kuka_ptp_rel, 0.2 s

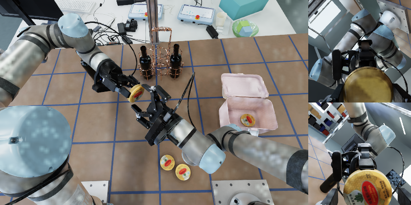R joints 113 -74 136 -242 -68 -46, 413 62 350, 71 71 -1, 51 -50 71, 88. L joints -89 -122 -73 -165 47 -47, 419 69 348, -70 -71 0, 50 -50 -71, 72. Camera 183 -16 789, 41 4 -91, -2 -100 -5

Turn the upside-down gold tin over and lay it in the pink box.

R: PTP_REL {A1 0.16, A2 0.25, A3 -0.26, A4 0.01, A5 -0.16, A6 0.00}
R: GRIP(87.7)
L: GRIP(31.5)
